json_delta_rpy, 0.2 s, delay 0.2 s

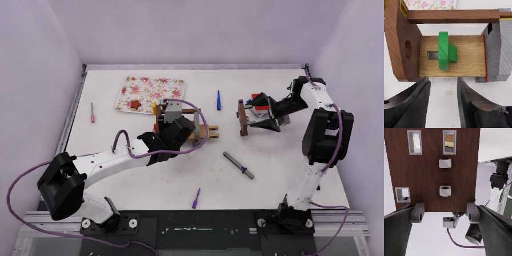R 357 -205 163, 2 78 -63, -98 -10 -16, 76. L 299 87 156, 87 2 -50, 3 -100 0, 36. Camera -189 24 952, 53 -1 -85, 0 -100 0

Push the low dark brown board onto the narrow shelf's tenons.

{"right": {"position": {"x": -4.3, "y": 11.4, "z": -10.5}, "rotation": {"roll": 0.3, "pitch": 1.3, "yaw": 0.0}, "grip": 0.41}}
